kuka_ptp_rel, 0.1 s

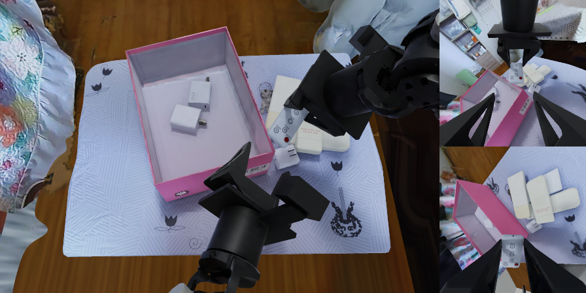R joints -27 -50 59 98 -134 -5 -46, 532 -178 154, 35 29 -89, -56 -69 -45, 39. L joints -5 19 -48 -97 -14 15 -12, 447 -102 168, 82 -49 -31, -58 -68 -45, 68. Torso joints -163. Base. Camera 320 -25 551, 39 -5 -92, -16 -99 -1

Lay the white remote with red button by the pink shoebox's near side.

R: PTP_REL {A1 0.55, A2 0.26, A3 -0.25, A4 0.11, A5 0.00, A6 0.00, A7 -0.24}
R: GRIP(0.0)
L: PTP_REL {A1 0.16, A2 -0.26, A3 -0.15, A4 0.28, A5 -0.29, A6 0.00, A7 -0.33}
L: GRIP(69.6)
